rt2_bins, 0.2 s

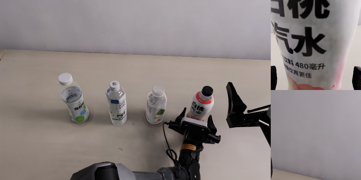R 284 -260 353, 98 18 8, 17 -97 15, 99. L 378 -214 73, 96 -27 -8, -27 -96 0, 80. Camera -2 -27 677, 62 4 -79, 7 -100 0

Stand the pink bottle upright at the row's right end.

0 128 128 128 128 128 128 0 128 128 128 128 128 128 0
